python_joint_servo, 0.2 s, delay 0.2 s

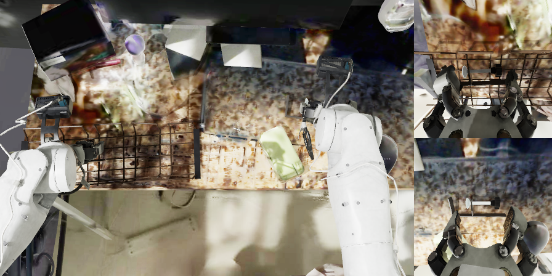R joints -50 -80 75 -60 -76 12 57, 600 -246 41, 53 -3 -85, -6 -100 0, 100. L joints 67 -59 -60 -86 50 30 -57, 472 298 27, 44 6 -90, 14 -99 0, 100. Camera 187 -12 1055, 30 2 -95, 7 -100 0
right.servo_j([-0.869, -1.404, 1.306, -1.048, -1.318, 0.214, 1.003])
right.gripper.move(0.100)
left.servo_j([1.165, -1.021, -1.041, -1.504, 0.873, 0.525, -0.992])
left.gripper.move(0.100)

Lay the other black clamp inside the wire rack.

right.servo_j([-0.825, -1.423, 1.306, -0.934, -1.313, 0.193, 0.937])
right.gripper.move(0.101)
